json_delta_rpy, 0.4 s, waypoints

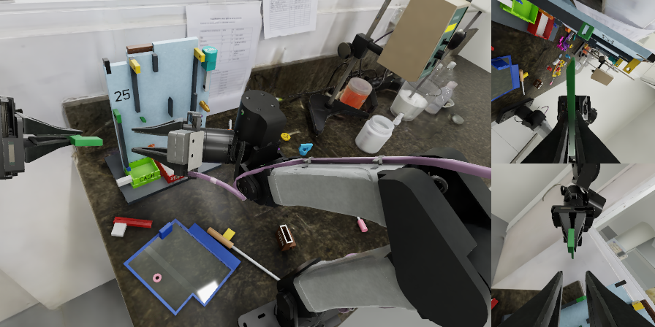R 291 -34 268, 33 94 1, 55 -20 81, 25. L 326 59 264, 15 -92 -35, 56 -21 80, 6. Camera -34 6 597, 54 -41 -74, -41 -89 20

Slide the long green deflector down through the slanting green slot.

{"right": {"position": {"x": -3.0, "y": 12.0, "z": 5.5}, "rotation": {"roll": 2.5, "pitch": -0.8, "yaw": 2.4}}, "left": {"position": {"x": 2.2, "y": 2.1, "z": 3.9}, "rotation": {"roll": 0.3, "pitch": -0.7, "yaw": 0.7}, "grip": 0.00}}
